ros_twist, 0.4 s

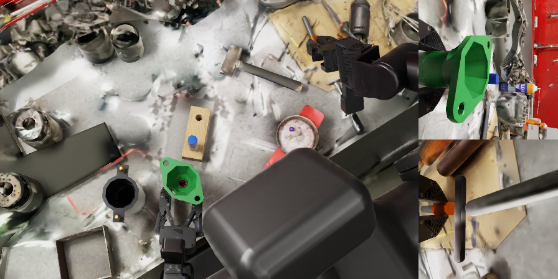R 416 -424 25, 60 -12 -79, 21 98 1, 18. L 260 51 51, 81 -53 -26, -55 -84 0, 50. Camera 99 71 1203, 19 -11 -98, -49 -87 0

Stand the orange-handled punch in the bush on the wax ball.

right_twist: {linear: {x: -0.029, y: 0.091, z: 0.101}, angular: {x: 0.27, y: 0.16, z: -0.22}}
right_gripper: {position: 0.000}
left_twist: {linear: {x: 0.000, y: 0.000, z: 0.000}, angular: {x: 0.00, y: 0.00, z: 0.00}}
left_gripper: {position: 0.007}
